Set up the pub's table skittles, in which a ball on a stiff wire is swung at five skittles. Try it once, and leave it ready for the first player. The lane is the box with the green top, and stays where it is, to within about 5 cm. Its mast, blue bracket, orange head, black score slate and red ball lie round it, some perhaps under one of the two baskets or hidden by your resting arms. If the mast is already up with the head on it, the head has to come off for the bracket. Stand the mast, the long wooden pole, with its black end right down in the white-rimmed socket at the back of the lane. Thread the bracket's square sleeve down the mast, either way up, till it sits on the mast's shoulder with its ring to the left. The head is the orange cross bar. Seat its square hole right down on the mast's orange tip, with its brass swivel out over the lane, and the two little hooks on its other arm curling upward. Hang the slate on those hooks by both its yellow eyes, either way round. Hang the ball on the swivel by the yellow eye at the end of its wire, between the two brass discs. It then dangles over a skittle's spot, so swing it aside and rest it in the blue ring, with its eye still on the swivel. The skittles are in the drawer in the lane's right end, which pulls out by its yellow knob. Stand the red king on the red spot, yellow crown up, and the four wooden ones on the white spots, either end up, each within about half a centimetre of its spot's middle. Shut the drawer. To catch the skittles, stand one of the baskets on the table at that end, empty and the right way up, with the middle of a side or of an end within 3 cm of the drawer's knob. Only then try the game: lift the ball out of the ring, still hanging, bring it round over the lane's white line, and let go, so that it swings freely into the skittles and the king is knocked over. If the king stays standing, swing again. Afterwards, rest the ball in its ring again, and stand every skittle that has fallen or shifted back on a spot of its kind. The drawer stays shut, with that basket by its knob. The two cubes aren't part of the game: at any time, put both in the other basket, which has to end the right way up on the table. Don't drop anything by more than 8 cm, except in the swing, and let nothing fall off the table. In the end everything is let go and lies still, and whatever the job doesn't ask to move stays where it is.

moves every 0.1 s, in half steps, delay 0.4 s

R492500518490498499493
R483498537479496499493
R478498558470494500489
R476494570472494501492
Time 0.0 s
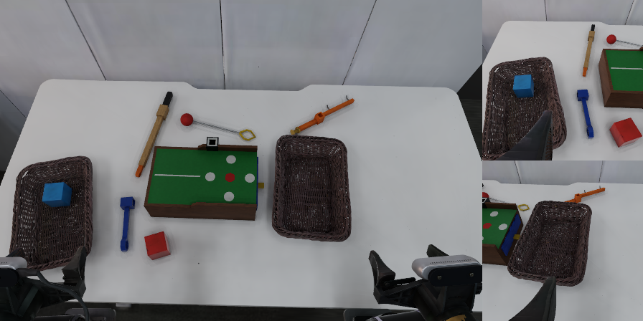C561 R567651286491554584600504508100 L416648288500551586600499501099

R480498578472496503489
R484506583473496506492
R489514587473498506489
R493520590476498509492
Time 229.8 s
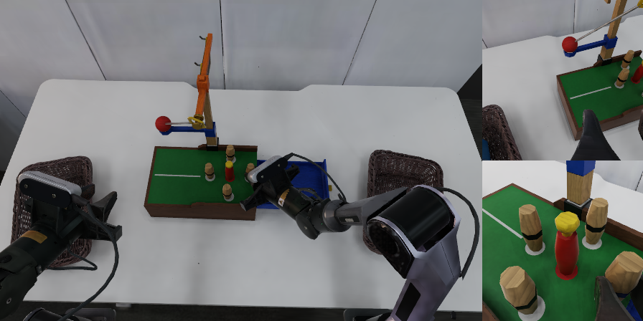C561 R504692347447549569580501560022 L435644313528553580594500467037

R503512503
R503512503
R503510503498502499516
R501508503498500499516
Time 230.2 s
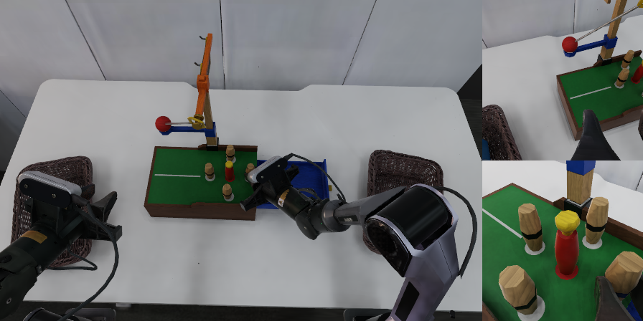C561 R504693347447549570580501560022 L435644313528553580594500467037

R501502503500500500513
hold
hold
hold
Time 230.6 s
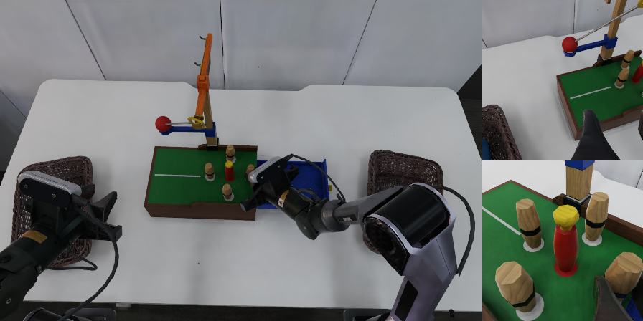C561 R504694347448550569580501560036 L435644313528553580594500467037

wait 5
R508482488
R517462476
R543446472499500497500
R564442473500500494500
R594474498499502489487
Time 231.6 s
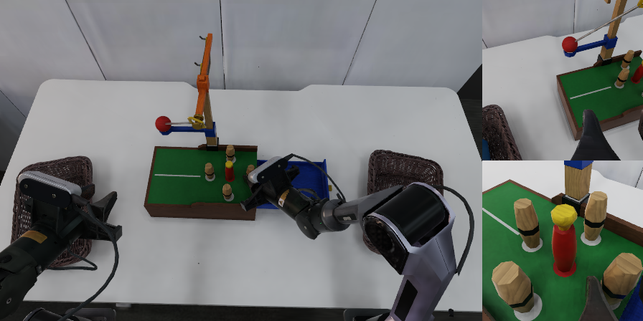C561 R504694347448549569580501560037 L435644313528553580594500467037

R611502521501500485487
R623526525497500484483
R625534517495498484489
R626540501491498484487
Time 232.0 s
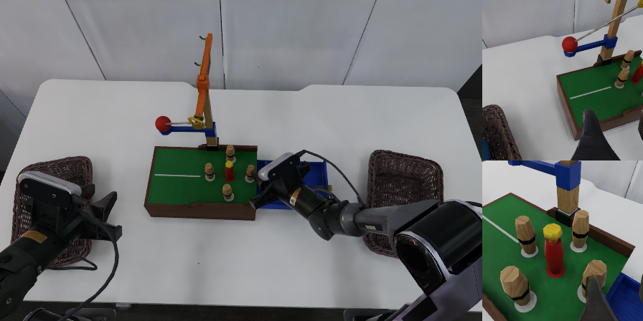C561 R513684345449548571581499559031 L435644313528553580594500467037

R626546490488496485492
R623552472485496489490
R624554460482496490495
R609552446480496491500
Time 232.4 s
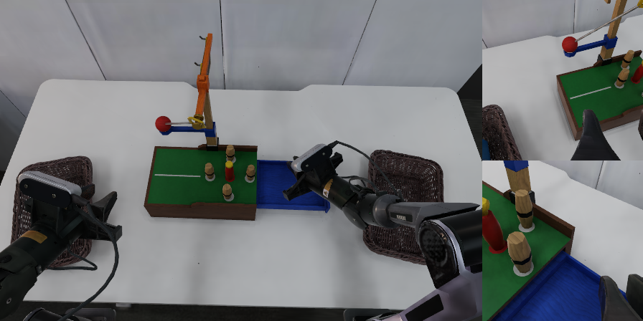C561 R532687351453552572581493558012 L435644313528553580594500467037

R597554438477496492500
R556562441480490497500
R521572446482486502500
R493564458485486506500
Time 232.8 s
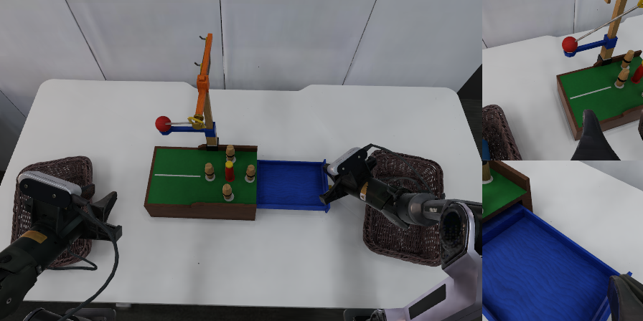C561 R557694348457560567580491559000 L435644313528553580594500467037

R482552464490486505500
R485532476495492503500
R491518484
R494508487
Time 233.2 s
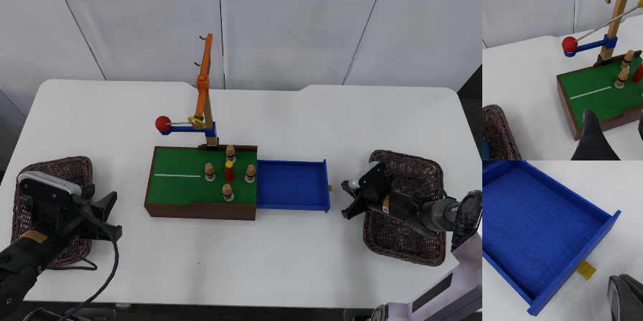C561 R564704340454567558577497564000 L435644313528553580594500467037

R495506490
R497506490
R497506490
R498504493
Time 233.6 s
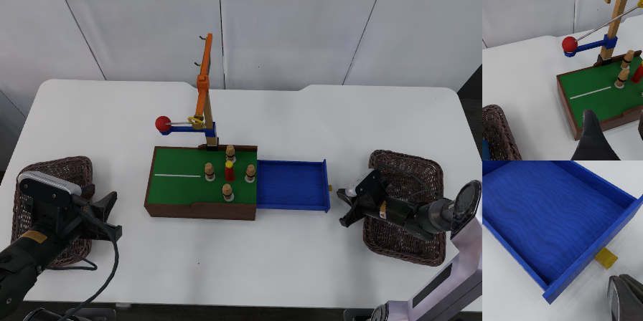C561 R563707338451567556574499567000 L435644313528553580594500467037

R499502496
hold
R481508500
R464514500500498500500
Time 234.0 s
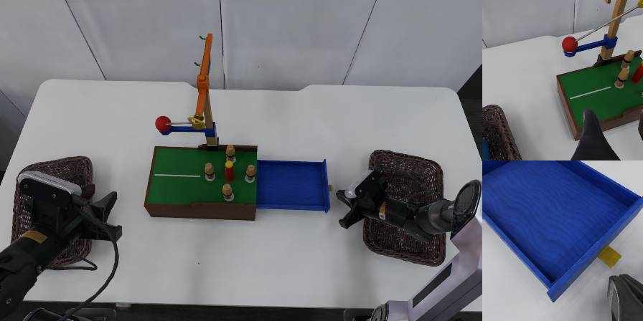C561 R562708337451567555574499567000 L435644313528553580594500467037

R435512503
R414508505
R401504504
R397502505500500500500
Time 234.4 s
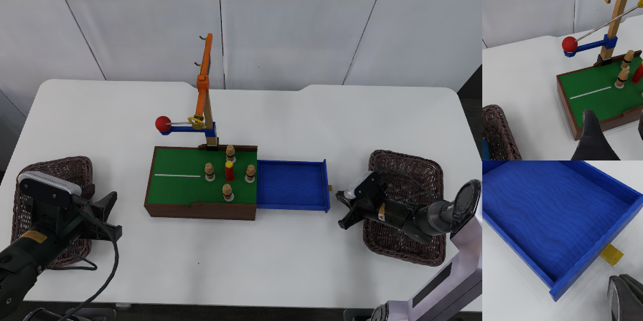C561 R560709337451567555575500566000 L435644313528553580594500467037

R395502504
R395502504
R396500503
R395500504500498500500
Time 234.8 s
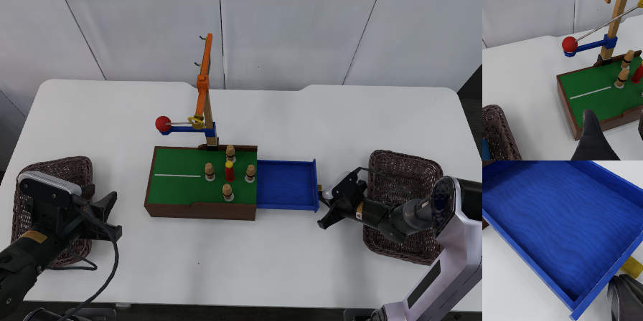C561 R546710338450567555574500567000 L435644313528553580594500467037

R394500506
R396498507
R417498508
R435496505
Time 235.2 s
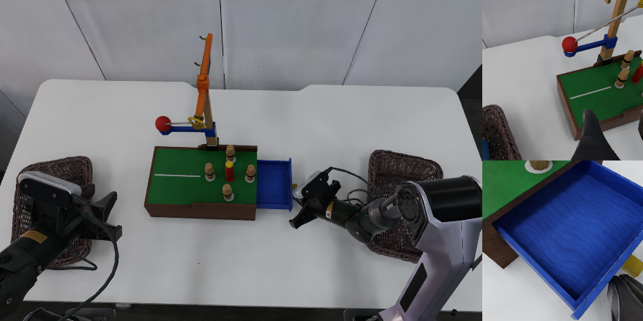C561 R529710338451567556575500566000 L435644313528553580594500467037

R447496505
R452496505
R465496505
R476496502
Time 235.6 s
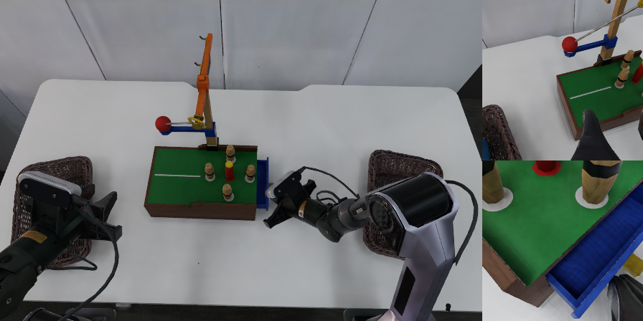C561 R516710339451567556575500566000 L435644313528553580594500467037

R484496503
R486496504
R486494504
R487494502
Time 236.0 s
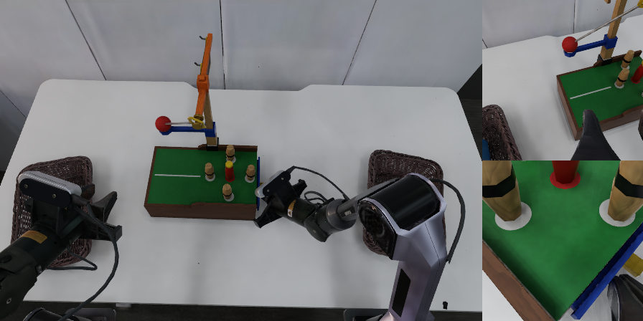C561 R512711339452568556575500566000 L435644313528553580594500467037

R489494502
R491494501
R493496502
R493496502
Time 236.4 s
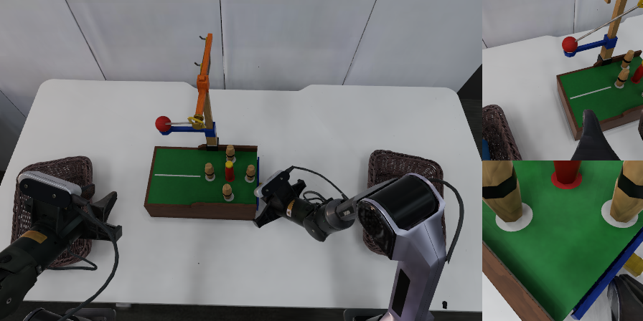C561 R511711339452568555575500566000 L435644313528553580594500467037

R495496503
R495496503
R496496501
R496496501
R496496501
R496496501
R496496501
R496496501
R496496501
R496496501
R496496501
R496498501
R497498501
R497498501
R521484501499500502500
R544470500
R582460509499508497500
R618466515497518490500
R657490522491534478515
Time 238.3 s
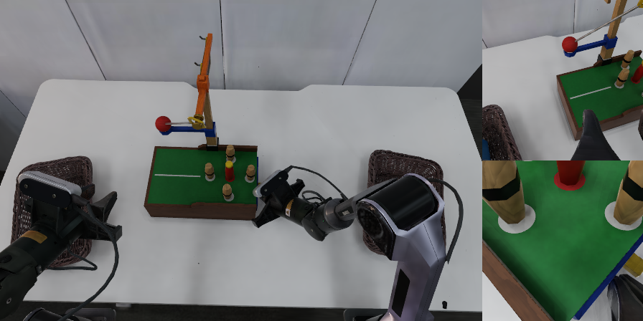C561 R511711339451568555574499567000 L435644313528553580594500467037

R678506524484544471515
R688512518479548468522
R694510507477552469513
R692502494474552472519
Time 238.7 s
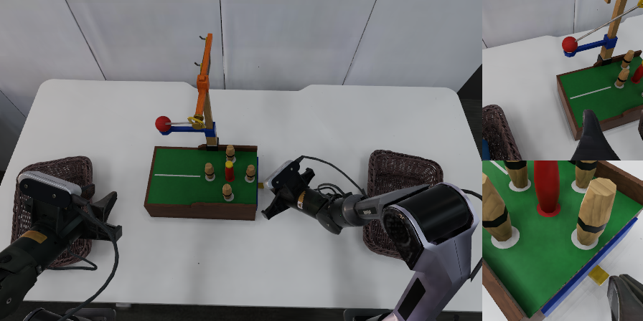C561 R521700344453564560575494566004 L435644313528553580594500467037

R690496480472554478513
R686494457468554483520
R681492439467554487515
R668488416462552493511
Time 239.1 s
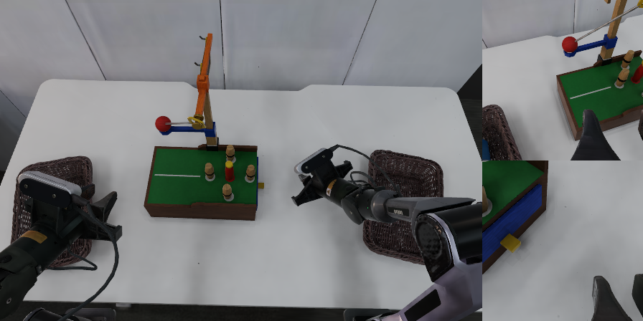C561 R547698349478574564586484548032 L435644313528553580594500467037

R657484399460550499500
R648492394456550512500
R641504396452552522500
R634524410452550535500
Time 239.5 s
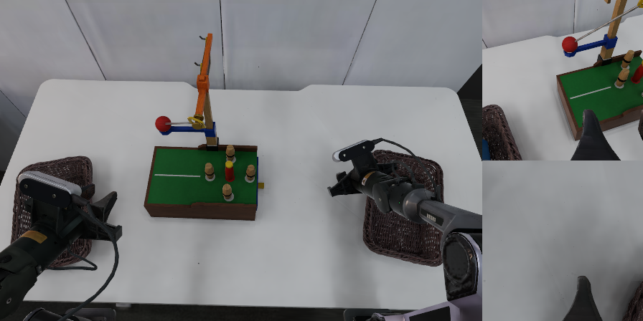C561 R574693345502582558594479527053 L435644313528553580594500467037

R628538423455548544500
R617548430463542553500
R607546433472538558500
R587536437483532556500
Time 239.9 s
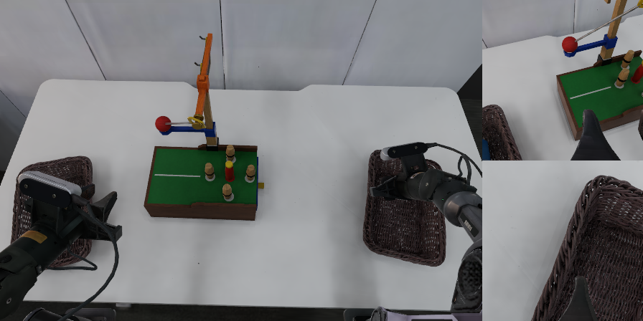C561 R598689334510591539599487506055 L435644313528553580594500467037

R569528439493528552500
R548522447497522546500
R533516454501516540500
R508512465500512530500
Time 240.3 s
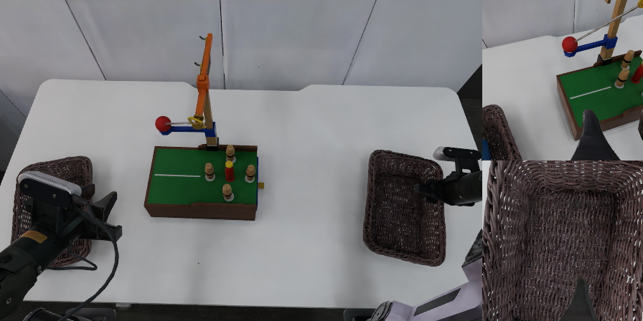C561 R620694328494597525599510486055 L435644313528553580594500467037

R493510472499508523500
R485508476498508518500
R484508478499506516500
R486508478497508516500
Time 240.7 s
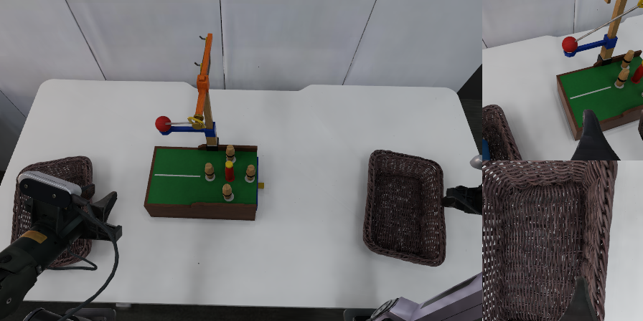C561 R630696323483595528595524479055 L435644313528553580594500467037

R487508477497508516500
R487508481497506514500
R490506486499504510500
R490506492498502506500
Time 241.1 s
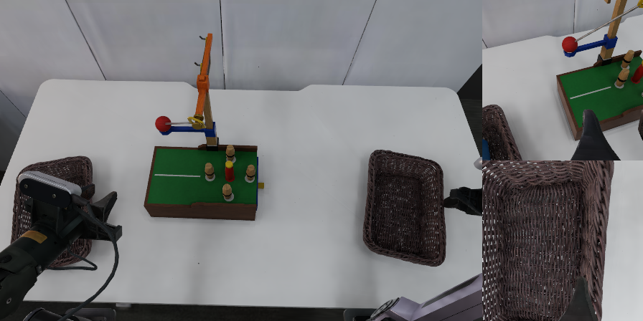C561 R629696323481594528594525478055 L435644313528553580594500467037

R493504496
R496502499
hold
hold
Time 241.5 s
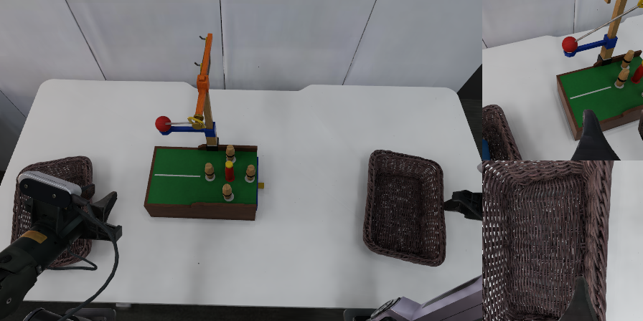C561 R628696321477593528592530476055 L435644313528553580594500467037

R492518506
R486536510
R487550514
R489550520
R494542519
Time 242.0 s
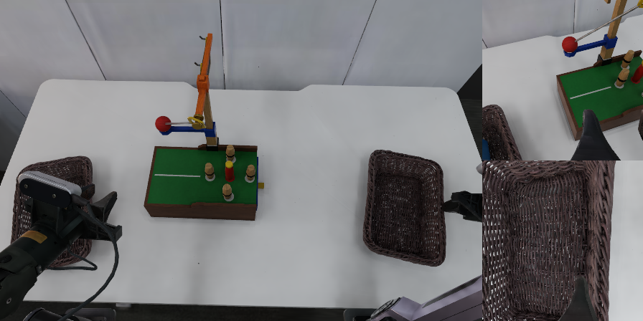C561 R628697320476593527592531475055 L435644313528553580594500467037

R497526514
R498520512
R500518513
R500520513
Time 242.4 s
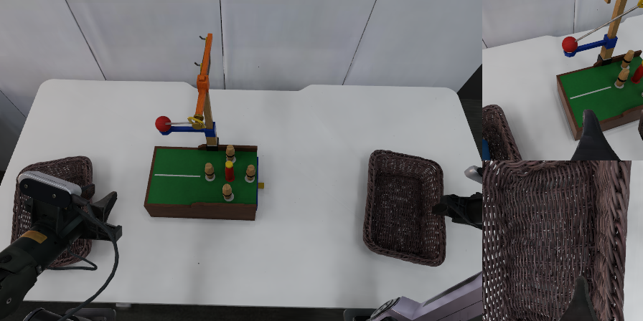C561 R625705322475593527591532474055 L435644313528553580594500467037

R499518510
R499516510
R499516510
R501516511
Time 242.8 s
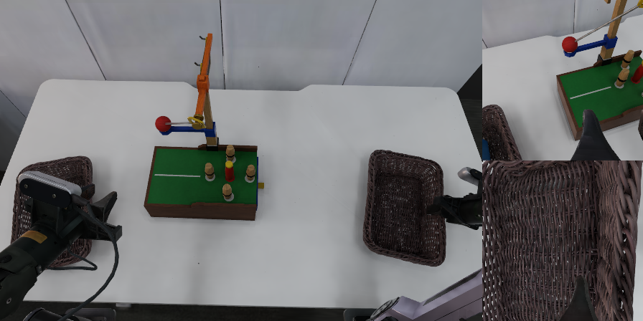C561 R624708323475593527591532474055 L435644313528553580594500467037

R501514509
R502508507
R502504507
R503502505
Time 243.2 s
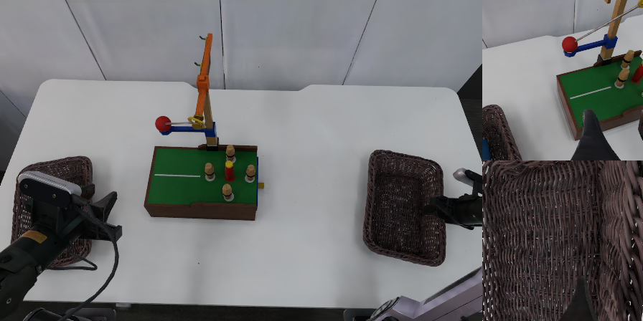C561 R623711324475593527591532474055 L435644313528553580594500467037

R503500505
R504500506501498496460
R504500506501498496460
R503500505501500496460
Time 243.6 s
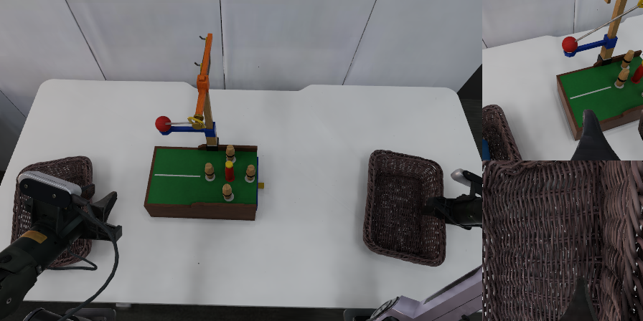C561 R623712324475593527591532474055 L435644313528553580594500467037

R503500503501500498478
R501500503501500498488
R500500500500500500487
R502500501500500500487
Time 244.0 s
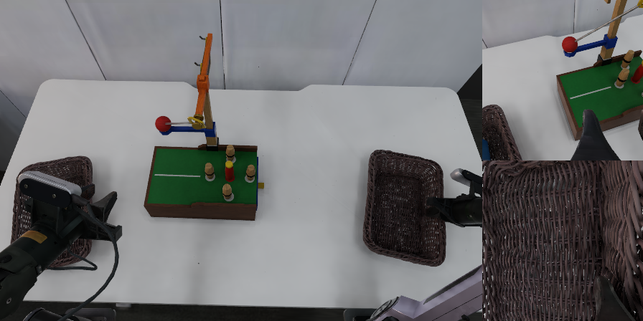C561 R623712324476593527592531475013 L435644313528553580594500467037

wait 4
R497476503
R494452506
R461450529500494500490
R426454551502488501490
R391466565501482503490
R372474564499480502490
R365480556499482502490
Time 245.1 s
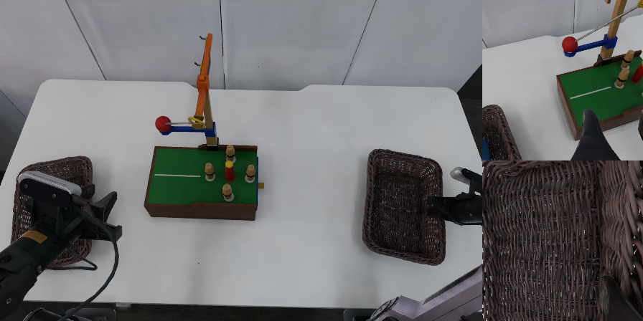C561 R622709326477594527592530476013 L435644313528553580594500467037

R363482549501484503490
R364488538502488501490
R364492534502494501490
R372498528501500503490
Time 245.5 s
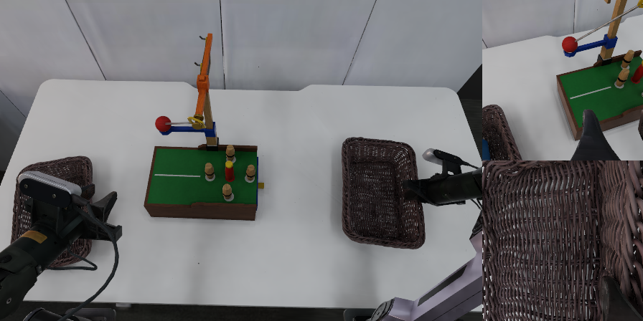C561 R605706336473593524594530487013 L435644313528553580594500467037

R382502523
R402502515501504503490
R415502509
R435500505
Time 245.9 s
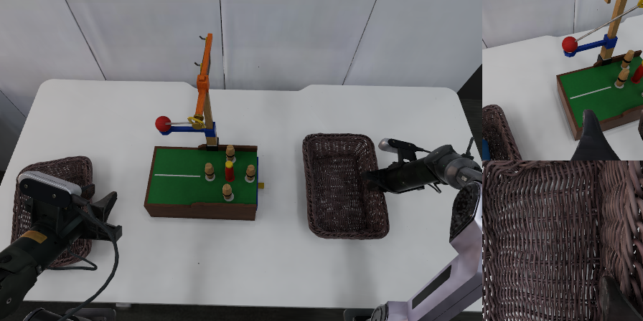C561 R579706342471594520595530497013 L435644313528553580594500467037

R447498501502506501490
R470496500502506501490
R487492502502506501490
R499490504502506501490
